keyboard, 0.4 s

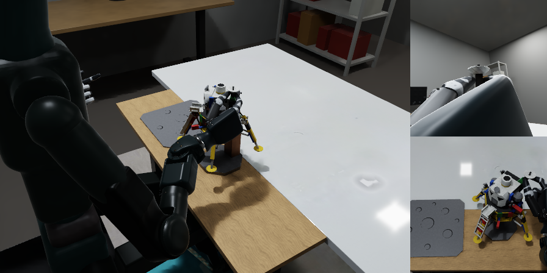R 76 455 845, 27 -60 75, 96 9 -28, 9, tips -31 67 212, -23 95 205, -28 67 143, -46 80 131, -69 90 130. L -377 487 1029, 76 -65 4, 38 49 78, 69, tips 2 46 219, -3 132 213, 16 74 153, 34 84 140, 58 94 142. Camera 747, 0 58 81, 100 1 0

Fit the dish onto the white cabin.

R> d1 f1 w1 x9 L> z4
